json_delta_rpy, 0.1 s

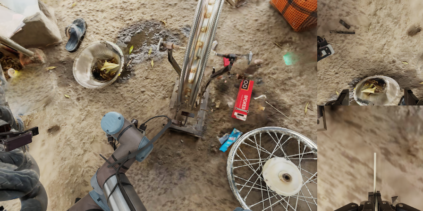R 427 122 52, 0 0 -100, -97 23 0, 5. L 366 367 421, 47 3 -88, -2 100 2, 87. Camera 364 -80 845, 28 11 -95, 15 -99 -8

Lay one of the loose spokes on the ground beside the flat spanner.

{"right": {"position": {"x": -1.3, "y": 10.7, "z": -2.9}, "rotation": {"roll": 0.0, "pitch": 0.0, "yaw": 1.2}, "grip": 0.00}}
